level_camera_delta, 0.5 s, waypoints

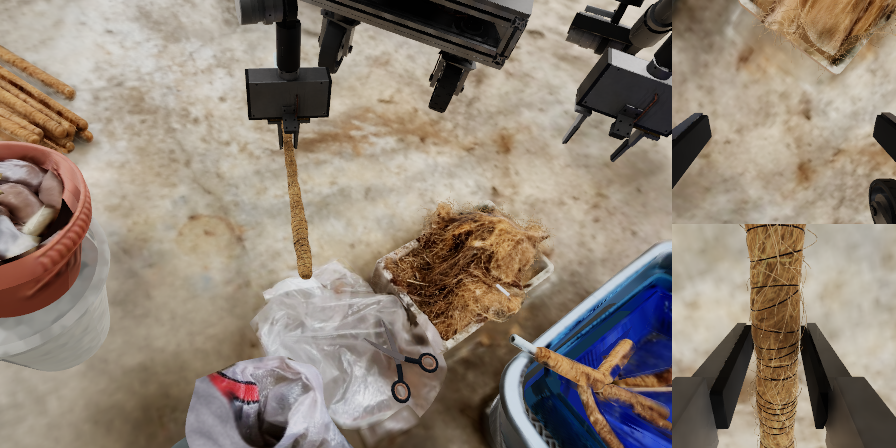R 15 731 672, 7 99 -10, -99 6 -15, 22. L 546 548 574, 0 100 0, -94 0 34, 82. Camera 878, 13 83 55, 99 -16 0

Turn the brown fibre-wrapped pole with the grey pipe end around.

R481495526494460503478 L500500500500500500500
